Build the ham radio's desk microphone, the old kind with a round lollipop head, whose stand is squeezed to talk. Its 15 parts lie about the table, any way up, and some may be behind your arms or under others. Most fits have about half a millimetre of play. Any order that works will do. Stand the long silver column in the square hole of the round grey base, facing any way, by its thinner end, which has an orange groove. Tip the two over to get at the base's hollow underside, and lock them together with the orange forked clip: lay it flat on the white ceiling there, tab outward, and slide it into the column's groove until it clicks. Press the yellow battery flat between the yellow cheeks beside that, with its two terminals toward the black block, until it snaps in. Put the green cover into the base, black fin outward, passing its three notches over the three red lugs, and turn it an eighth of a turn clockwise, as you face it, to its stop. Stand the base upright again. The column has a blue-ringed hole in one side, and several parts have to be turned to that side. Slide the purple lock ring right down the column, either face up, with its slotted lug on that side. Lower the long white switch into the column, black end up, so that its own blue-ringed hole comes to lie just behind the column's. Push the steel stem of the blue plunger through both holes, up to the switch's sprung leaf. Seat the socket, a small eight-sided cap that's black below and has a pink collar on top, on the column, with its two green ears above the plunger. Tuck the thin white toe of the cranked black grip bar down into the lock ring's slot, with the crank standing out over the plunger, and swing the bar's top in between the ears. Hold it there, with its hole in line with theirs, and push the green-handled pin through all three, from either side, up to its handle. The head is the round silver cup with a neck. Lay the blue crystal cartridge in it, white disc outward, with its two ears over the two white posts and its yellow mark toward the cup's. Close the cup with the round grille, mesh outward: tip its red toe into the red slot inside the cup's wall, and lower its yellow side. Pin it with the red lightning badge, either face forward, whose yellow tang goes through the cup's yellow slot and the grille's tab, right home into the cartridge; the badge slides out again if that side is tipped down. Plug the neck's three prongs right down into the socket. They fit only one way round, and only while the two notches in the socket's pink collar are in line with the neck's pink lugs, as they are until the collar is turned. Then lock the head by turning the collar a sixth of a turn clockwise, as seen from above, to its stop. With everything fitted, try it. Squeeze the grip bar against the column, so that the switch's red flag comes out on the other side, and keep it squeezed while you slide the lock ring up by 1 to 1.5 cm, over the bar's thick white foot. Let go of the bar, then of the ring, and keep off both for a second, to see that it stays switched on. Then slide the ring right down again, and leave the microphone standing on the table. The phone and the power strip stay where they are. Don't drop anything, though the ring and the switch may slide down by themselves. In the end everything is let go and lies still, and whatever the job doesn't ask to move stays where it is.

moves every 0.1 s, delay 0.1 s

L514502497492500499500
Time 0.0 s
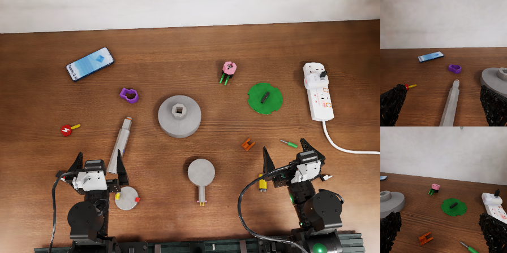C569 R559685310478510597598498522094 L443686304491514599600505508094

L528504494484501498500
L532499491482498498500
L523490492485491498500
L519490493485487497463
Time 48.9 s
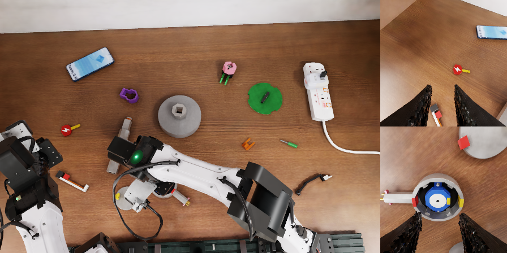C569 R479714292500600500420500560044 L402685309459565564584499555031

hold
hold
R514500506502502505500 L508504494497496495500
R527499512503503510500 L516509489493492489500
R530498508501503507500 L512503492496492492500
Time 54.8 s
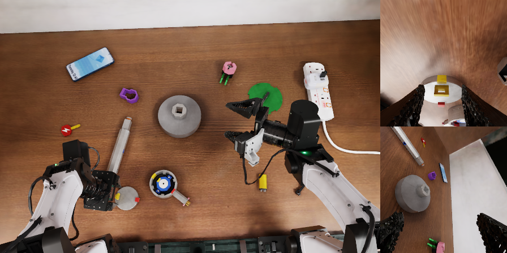C569 R523682326412526540497414550088 L447723281526597497513499599049

L500501499
hold
hold
L500501500499501500460
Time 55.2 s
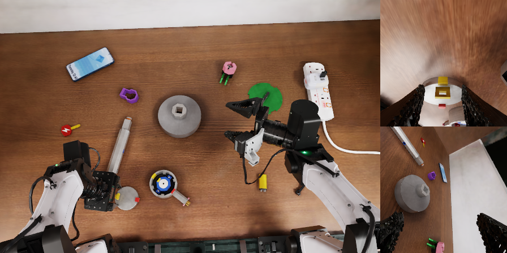C569 R523682326412526540497413550088 L447724281526597497513500599049

L500500500499501500460
L500500500500501500480
L500500499499501501490
L500500499499501501490
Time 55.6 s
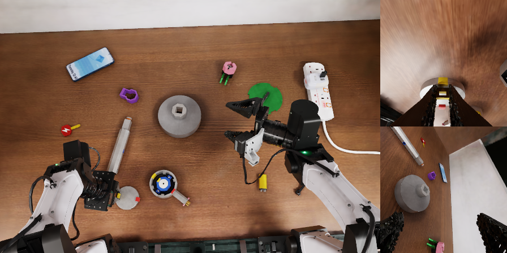C569 R523682326412526540497413550088 L447724281526596497513500599018

L499500500500501501490
hold
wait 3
R495501502500500500507 L501487503503501500490
R491502504500500500507 L503474506506501499490
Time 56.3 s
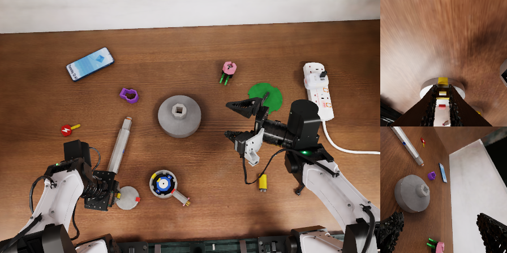C569 R523682326412526540497413550089 L448724281526596496514500599018

R492502504 L511472510512501496490
R494501502 L517475519519500494490
R497500502 L523476522521501491490
R497499502 L526477522521500488490
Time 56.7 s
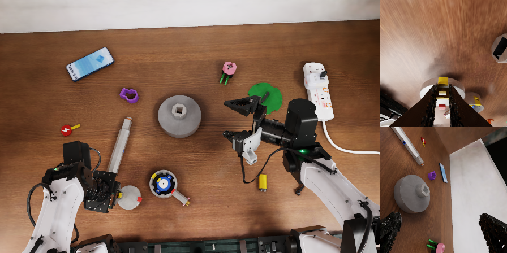C569 R522683327412526540497413550094 L451718282528596504516491598018

R497500501 L528477522521501487490
R497499501 L529476521521502486490
R498500501 L529475520520503485490
L529475519519503484490
